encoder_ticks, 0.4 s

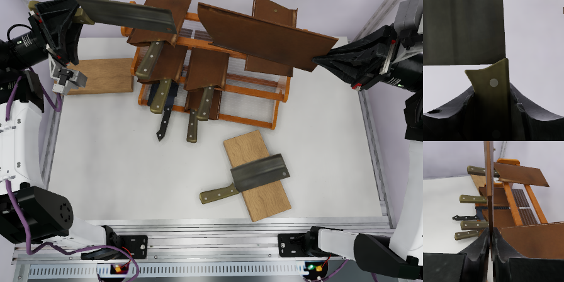R joints -8 86 111 -29 -75 -13, 343 -189 486, 38 93 -1, 92 -37 14, 4. L joints 15 102 97 24 78 82, 488 278 445, 44 -89 7, 20 2 -98, 32. Camera 56 15 885, 31 -2 -95, -1 -100 1
1960,3028,3308,1720,1189,1901,4,2224,3206,3149,2325,2941,2986,32

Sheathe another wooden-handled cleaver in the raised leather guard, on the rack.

1966,3038,3297,1696,1181,1897,0,2215,3212,3167,2276,2925,2977,0
